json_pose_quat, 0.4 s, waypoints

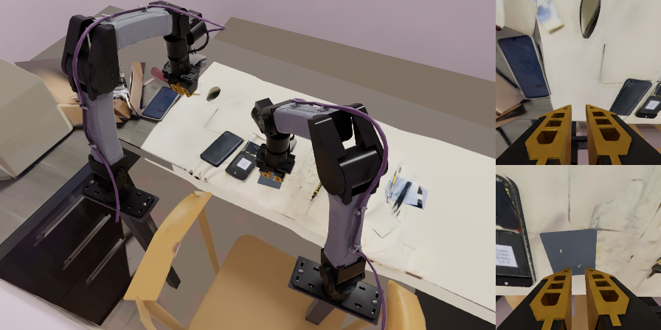R 221 -66 26, -1 0 -100, 1 -100 0, 13. L 337 270 119, 0 0 -100, -1 -100 0, 14. Camera -275 -204 798, 53 23 -82, 40 -92 0
{"right": {"position": [0.221, -0.066, 0.026], "rotation": [0.001, 1.000, 0.003, -0.004], "gripper": 0.013}, "left": {"position": [0.337, 0.270, 0.119], "rotation": [0.002, -1.000, 0.003, 0.000], "gripper": 0.014}}

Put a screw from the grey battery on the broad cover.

{"right": {"position": [0.221, -0.068, 0.016], "rotation": [0.002, 1.000, 0.003, -0.003]}, "left": {"position": [0.336, 0.270, 0.118], "rotation": [0.002, -1.000, 0.003, 0.001], "gripper": 0.013}}
